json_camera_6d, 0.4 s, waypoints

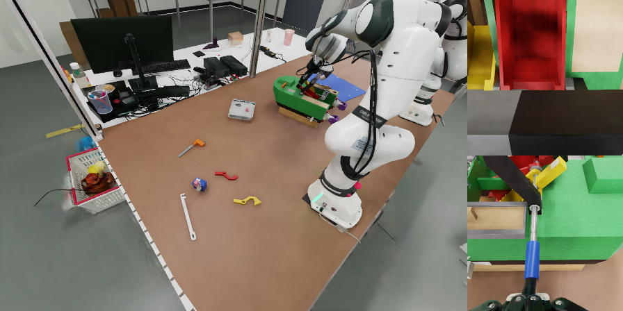R 553 -519 1320, -44 88 17, -82 -47 34, 0. L 391 -419 1196, -33 48 82, -58 58 -57, 16. Camera 752, 7 -67 -74
{"right": {"position": [0.553, -0.519, 1.320], "rotation": [-0.381, -0.013, -0.925, -0.816, -0.466, 0.343], "gripper": 0.000}, "left": {"position": [0.391, -0.419, 1.196], "rotation": [0.742, 0.665, -0.089, -0.584, 0.576, -0.572], "gripper": 0.016}}

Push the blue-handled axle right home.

{"right": {"position": [0.540, -0.506, 1.307], "rotation": [-0.390, -0.020, -0.921, -0.809, -0.470, 0.352], "gripper": 0.000}, "left": {"position": [0.391, -0.419, 1.196], "rotation": [0.742, 0.664, -0.090, -0.584, 0.576, -0.572], "gripper": 0.000}}
